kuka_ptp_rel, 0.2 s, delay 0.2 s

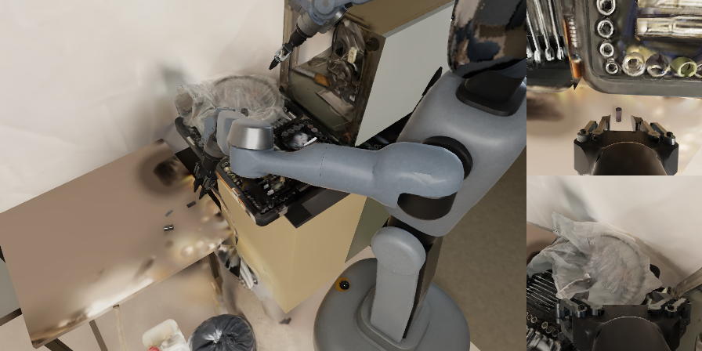R joints -108 -54 66 91 147 -28 24, 656 -213 224, 54 9 -84, 14 -99 -1, 103. L joints -24 -73 89 -53 0 29 65, 643 248 -56, 18 39 -90, -96 28 -7, 35. Camera -38 734 941, 42 -52 -75, -78 -62 -1

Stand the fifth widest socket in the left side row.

L: PTP_REL {A1 0.63, A2 -0.68, A3 0.32, A4 0.96, A5 0.23, A6 0.34, A7 -0.14}
L: GRIP(34.6)
